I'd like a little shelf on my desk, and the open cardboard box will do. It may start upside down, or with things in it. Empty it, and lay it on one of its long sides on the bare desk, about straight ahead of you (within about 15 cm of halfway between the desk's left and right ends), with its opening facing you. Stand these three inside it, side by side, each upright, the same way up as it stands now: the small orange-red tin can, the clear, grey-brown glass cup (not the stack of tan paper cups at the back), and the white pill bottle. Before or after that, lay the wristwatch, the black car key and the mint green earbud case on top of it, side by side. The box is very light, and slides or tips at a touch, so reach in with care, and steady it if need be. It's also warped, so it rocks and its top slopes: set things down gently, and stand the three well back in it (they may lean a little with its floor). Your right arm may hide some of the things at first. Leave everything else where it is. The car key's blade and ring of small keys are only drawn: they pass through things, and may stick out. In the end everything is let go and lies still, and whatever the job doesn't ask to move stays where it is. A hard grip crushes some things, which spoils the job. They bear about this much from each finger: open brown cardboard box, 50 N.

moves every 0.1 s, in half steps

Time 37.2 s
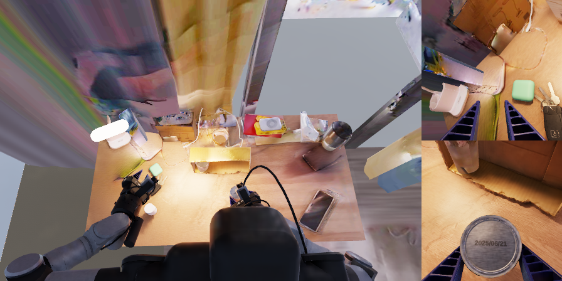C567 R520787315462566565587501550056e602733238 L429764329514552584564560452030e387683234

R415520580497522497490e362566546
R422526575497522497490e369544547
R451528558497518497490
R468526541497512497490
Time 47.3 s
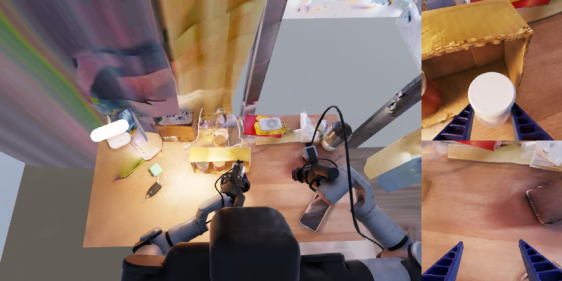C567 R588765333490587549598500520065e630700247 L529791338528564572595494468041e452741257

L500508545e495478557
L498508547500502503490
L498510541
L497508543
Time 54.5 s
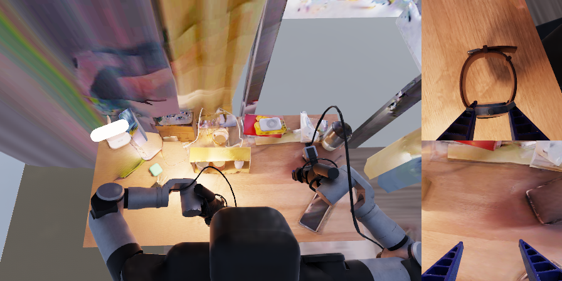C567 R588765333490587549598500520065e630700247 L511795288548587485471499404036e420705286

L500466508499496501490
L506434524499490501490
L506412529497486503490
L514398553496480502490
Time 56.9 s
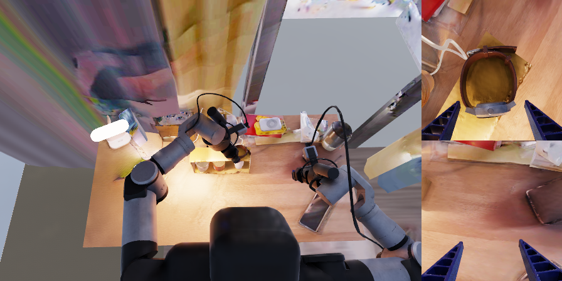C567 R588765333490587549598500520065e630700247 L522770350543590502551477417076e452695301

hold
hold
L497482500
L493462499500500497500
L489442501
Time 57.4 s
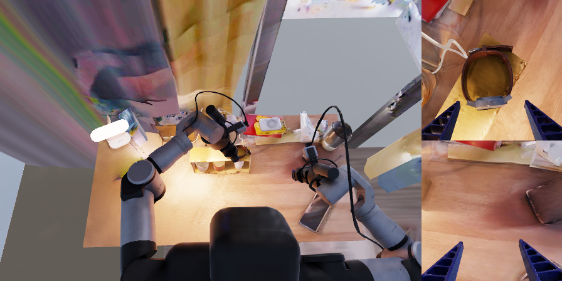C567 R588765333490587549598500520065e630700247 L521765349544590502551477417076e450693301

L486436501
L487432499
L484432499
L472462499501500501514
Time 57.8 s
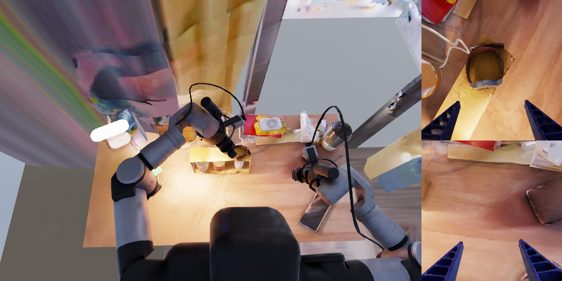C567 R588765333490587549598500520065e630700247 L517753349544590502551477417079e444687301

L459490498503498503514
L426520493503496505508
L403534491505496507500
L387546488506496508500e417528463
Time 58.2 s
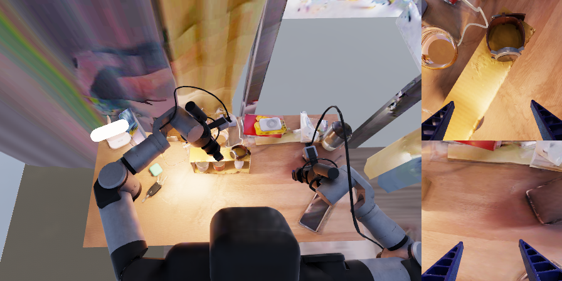C567 R588765333490587549598500520065e630700247 L500757349540591506554482418089e431688298

L389546486505498507500e420530458
L387550485503496505500
L386550489505496507500
L386552486505496507500
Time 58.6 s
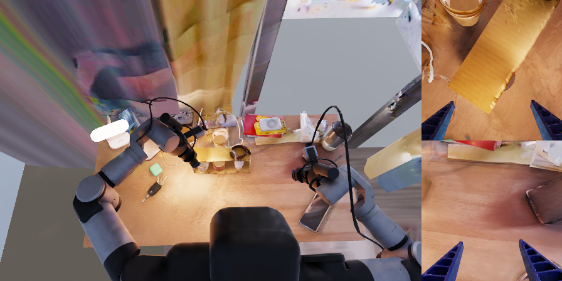C567 R588765333490587549598500520065e630700247 L477767346536593510557487419089e416692289

L389552489505496507500
L387556488505496507500
L389556489505496507500
L386558489505494507500e466522454
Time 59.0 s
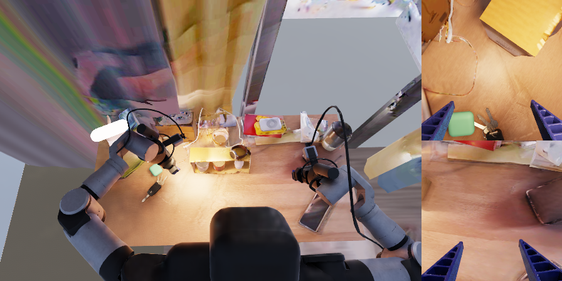C567 R588765333490587549598500520065e630700247 L454778344531594515559493419089e407694279

L386558492505494507500e472526456
L393562490503494505500
L399560493505494507500
L427550494503494505500
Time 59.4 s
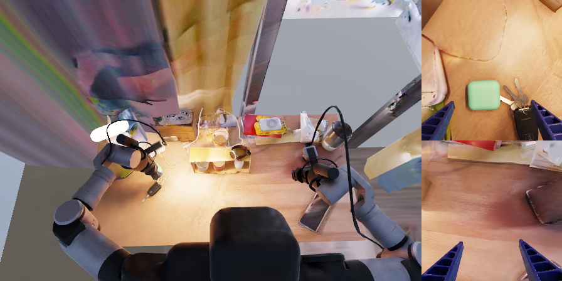C567 R588765333490587549598500520065e630700247 L433790343526595519561499421089e403698272

L452538497502494504500
L479520500
L491508498
hold
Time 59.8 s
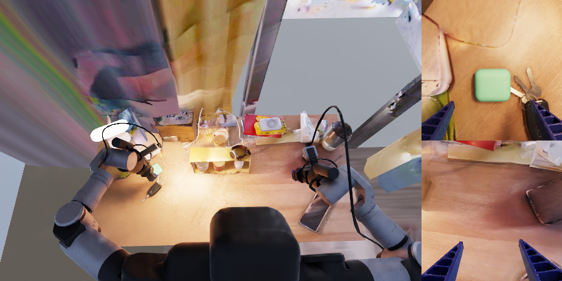C567 R588765333490587549598500520065e630700247 L429793342525595520563500422089e403700271

hold
L504518504
L507536507501502501500
L507544504
L504542504
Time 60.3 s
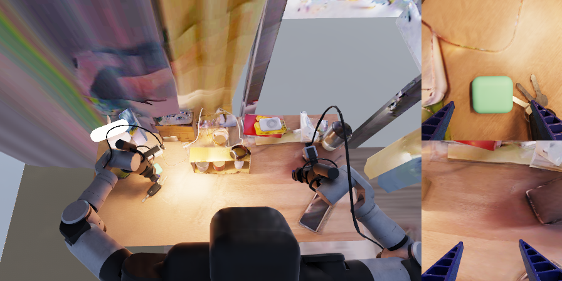C567 R588765333490587549598500520065e630700247 L431800344525595520562501422089e405703273

L503540503499500501481
L502536504499500501481
L499520504500500500460
L499508501500500500460
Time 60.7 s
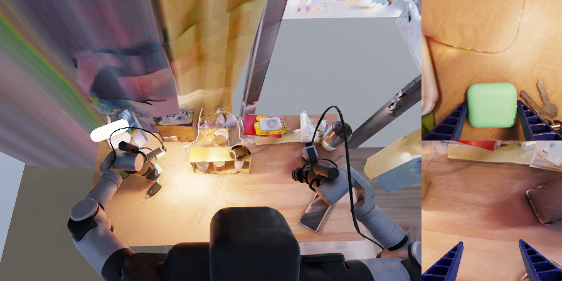C567 R588765333490587549598500520065e630700247 L431806344524595519562500421056e409707274

L499502501500498500460
L500500500500500500460
L500482500500500500460
L500462500500500500460
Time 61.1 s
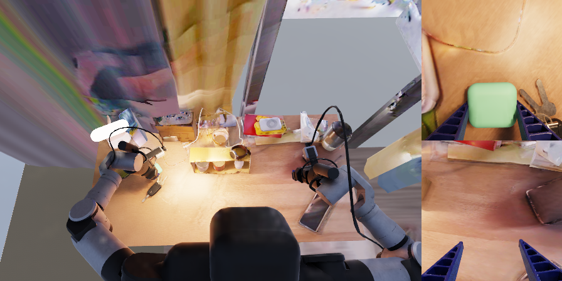C567 R588765333490587549598500520065e630700247 L431804344524595519562500422053e408706274

L500454503
L503454503
L504474501
L503490503
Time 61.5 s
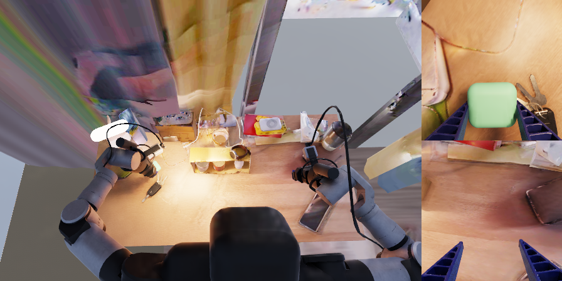C567 R588765333490587549598500520065e630700247 L431797344524595520562501421053e405701273

hold
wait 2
L506480500499498499490
L508462500499496499490
L520426505500492500490
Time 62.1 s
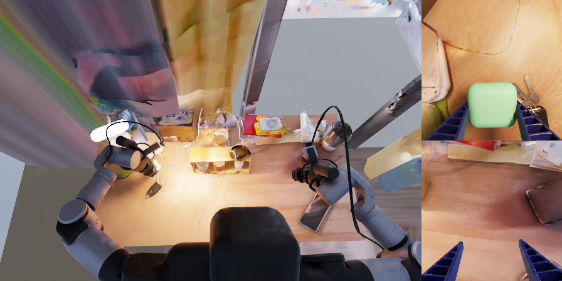C567 R588765333490587549598500520065e630700247 L432792344524595519565499424053e404699273

L531402504497488500490
L557392511496484502490
L574396510495478503490
L598412513495474503490
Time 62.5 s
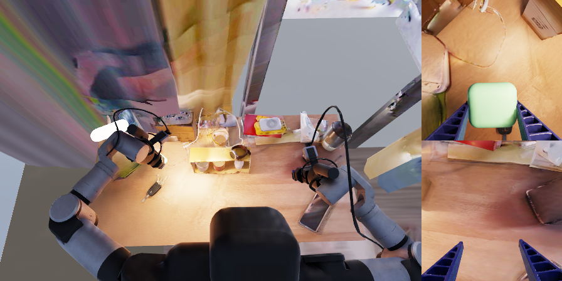C567 R588765333490587549598500520065e630700247 L444771345519596518577497436053e405691278

L610428513492470503490
L625452513490468502490e571514564
L624468518492466503490e587522565
L624488518490464502490
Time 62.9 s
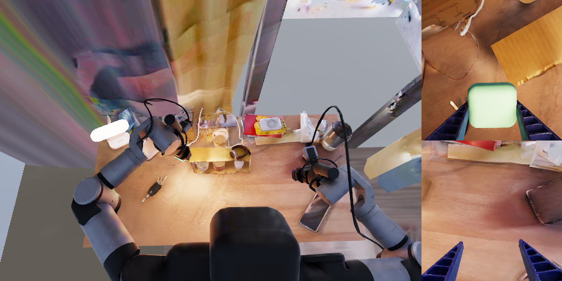C567 R588765333490587549598500520065e630700247 L470763347513598515590494458053e419692290

L617500522492464503490
L582518520492472503490
L549526517495480503490
L513534512497488503490
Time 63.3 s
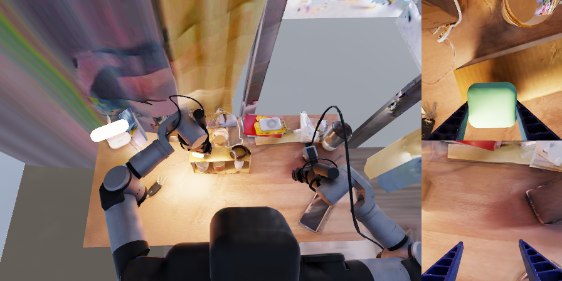C567 R588765333490587549598500520065e630700247 L485766351509599512597494475053e435695298

L504538504
L496532502
L499524499
L499512501500500500518
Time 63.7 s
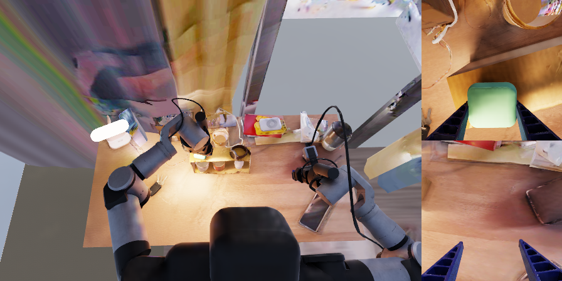C567 R588765333490587549598500520065e630700247 L485772351509599512597494476054e437697297

L497506500500500500518
L499502501500500500515
hold
hold
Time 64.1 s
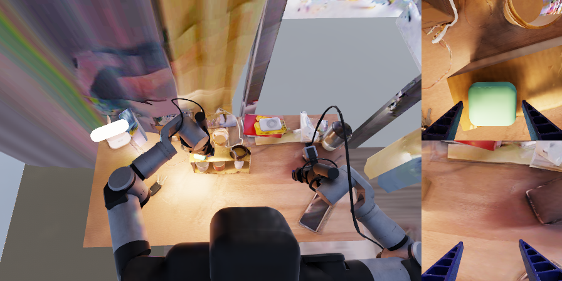C567 R588765333490587549598500520065e630700247 L485772351509599512597494476069e437697298

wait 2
L499482499
L497462497500498503500
L499442499
L500434497
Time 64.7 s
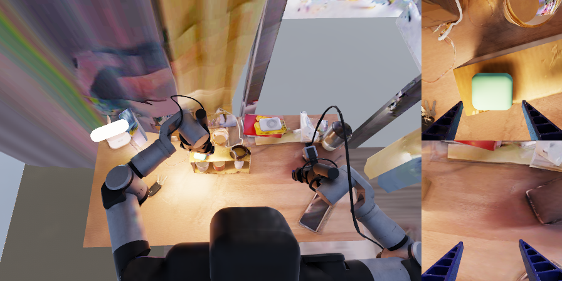C567 R588765333490587549598500520065e630700247 L485764351508599512597495476069e436694298

L494444495501502499500
L490456493501504499500
L466488481504510498500
L447512469507516498500
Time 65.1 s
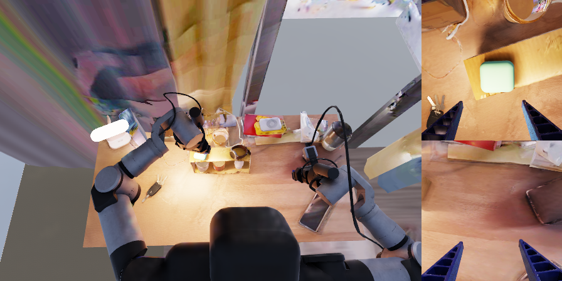C567 R588765333490587549598500520065e630700247 L480758348509599514596495471069e428691295

L424538450506518500500
L416546446507520498500
L409554442507522498500
L409554442506520500500
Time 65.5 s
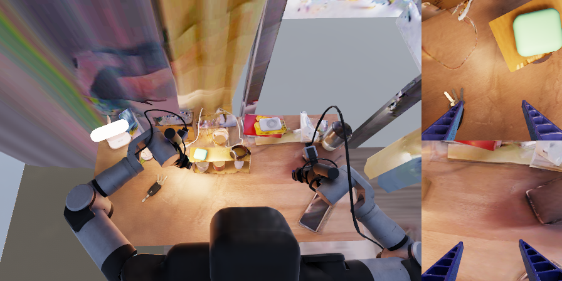C567 R588765333490587549598500520065e630700247 L462768338513598518590496457069e410693282

L410556441506520500500
L409558442508520500500
L411562444507520498500
L412564442506520500500
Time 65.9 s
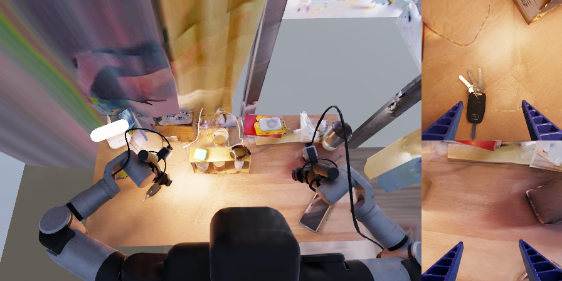C567 R588765333490587549598500520065e630700247 L444780327517596521582498443069e396691266

L418566448506516500500e465496428
L424566450506516500500e474502436
L443552465504512498500
L459540477501508499500
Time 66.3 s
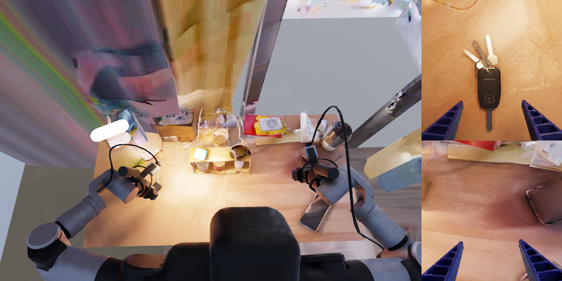C567 R588765333490587549598500520065e630700247 L431791319520595523575500434069e392691255

L482522490
L491508495
hold
hold
L500518506
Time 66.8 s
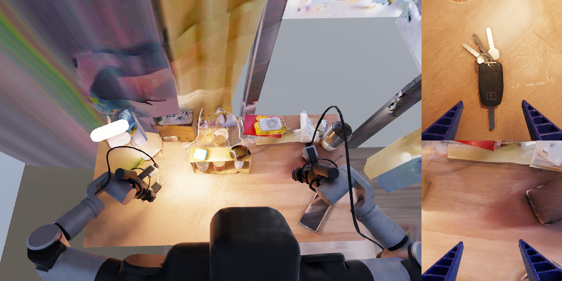C567 R588765333490587549598500520065e630700247 L429794319521595523574500433069e392692254

L502536510
L505544507
L503542505
L502540504500498500481
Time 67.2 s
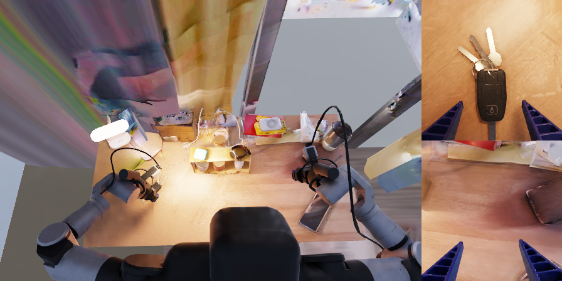C567 R588765333490587549598500520065e630700247 L430802320521595523575500433065e394698256

L500538506501498501481
L500522503499500501460
L501508499499500501460
L499500501500500500462
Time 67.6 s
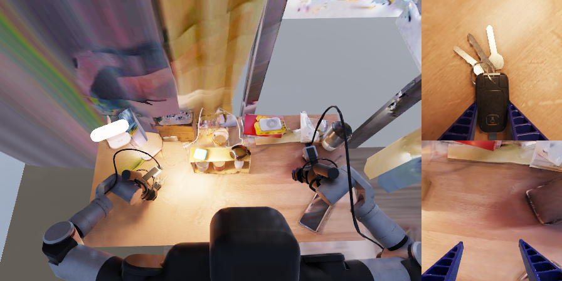C567 R588765333490587549598500520065e630700247 L430806321520595523575501434034e395701256

L503500500500500500467
L500482500500500500467
L501462499500500500467
L500452503
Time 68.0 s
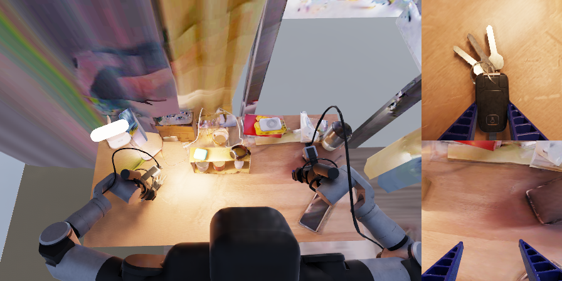C567 R588765333490587549598500520065e630700247 L430802320520595523575501434034e394698256

L503456503
L501474501
L501490501
hold
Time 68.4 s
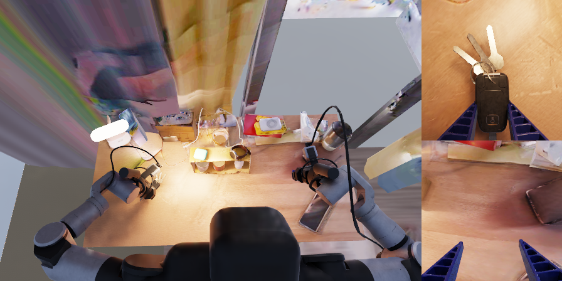C567 R588765333490587549598500520065e630700247 L431797321520595523575501434034e393695256

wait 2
L501484501
L504468504499502499490
L513440509
L519418512499504499490
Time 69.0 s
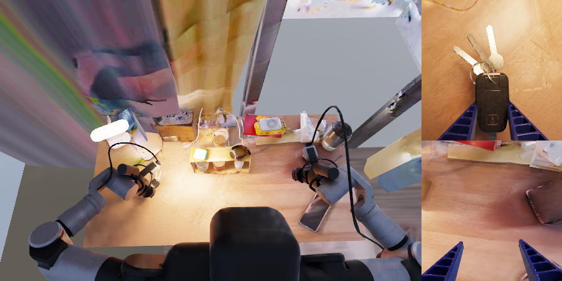C567 R588765333490587549598500520065e630700247 L432789321521595521574499433035e392691257

L538400518499506499490
L551392524499508499490
L570398530497510497490
L578408536496510499490
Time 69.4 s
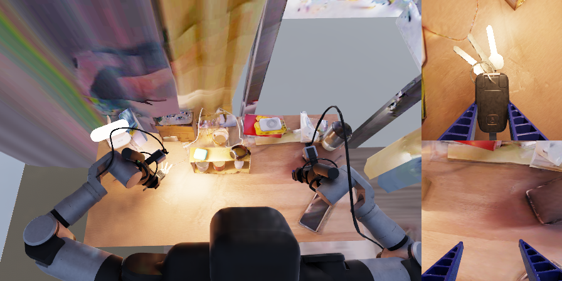C567 R588765333490587549598500520065e630700247 L443769325522596517571496429034e394685263

L597426542496512499490e544528574
L602438546494512497490e557534583
L610456548493512496490
L610466551494510497490
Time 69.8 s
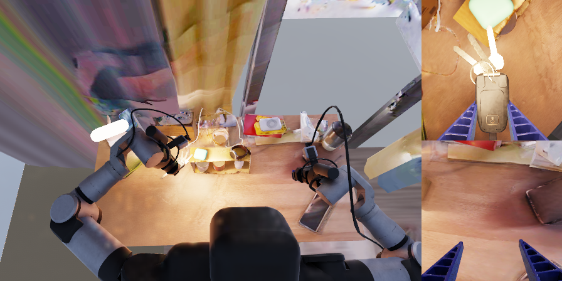C567 R588765333490587549598500520065e630700247 L465757333525596510564491424034e407691280

L610484548493510499490
L610494551493512499490
L610508551493512499490
L607518551493510499490
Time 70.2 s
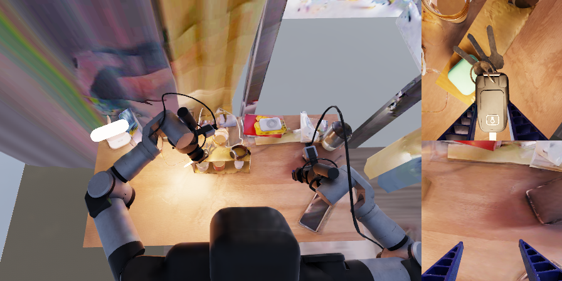C567 R588765333490587549598500520065e630700247 L488757343527596502557486419034e429693295

L595530547490510499490
L586538548490510499490
L554542535494504500490
L527540521497500500490
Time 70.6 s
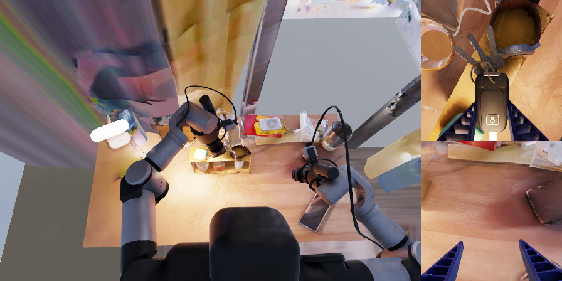C567 R588765333490587549598500520065e630700247 L504765351528596495551481416034e452693301

L503540511
L502538504
L497530500
L499522499
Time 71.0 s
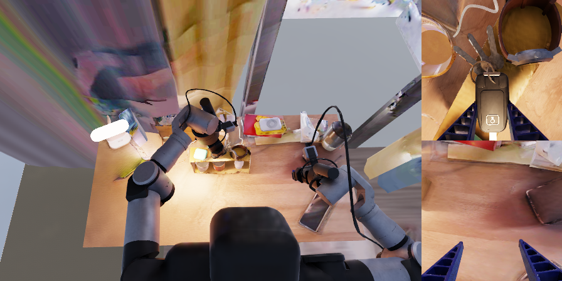C567 R588765333490587549598500520065e630700247 L504771352528596495551481416034e455695301

L500512500500500500518
L500506500500500500518
L500504500500500500515
hold
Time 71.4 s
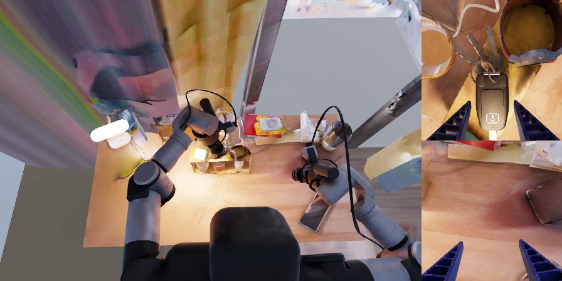C567 R588765333490587549598500520065e630700247 L504772352528596495551481416051e456695301

L497488500
L494470500
L493450502
L495442503
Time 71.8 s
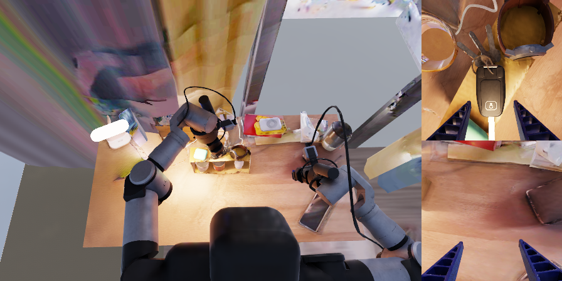C567 R588765333490587549598500520065e630700247 L503766352528596495551481416051e453693301

L495438503
L493440502
L493440502
L493440502
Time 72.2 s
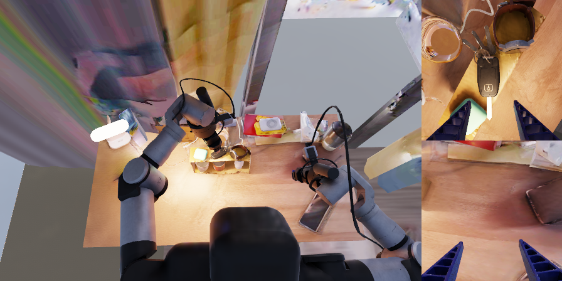C567 R588765333490587549598500520065e630700247 L501754352528596495551481416051e451688302

L496452502
L497464503
L499482501
L499492501
